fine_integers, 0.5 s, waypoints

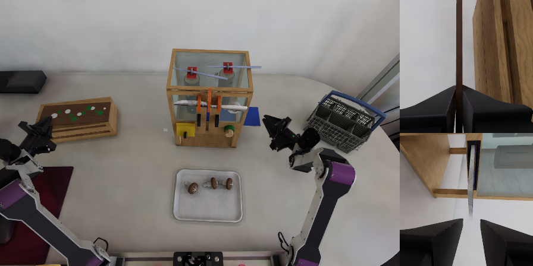R 517 -284 123, 79 62 0, -1 1 100, 25. L 498 576 154, 97 -22 0, 1 1 -100, 6. Camera 5 1 848, 52 -1 -85, -1 -100 1
51678,-28426,12312,8038,16805,16761,2508,49807,57611,15394,-10793,13751,-13644,591

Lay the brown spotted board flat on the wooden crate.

51678,-28426,12312,8095,16744,16763,2644,50903,66099,13894,-11001,13655,-13630,0
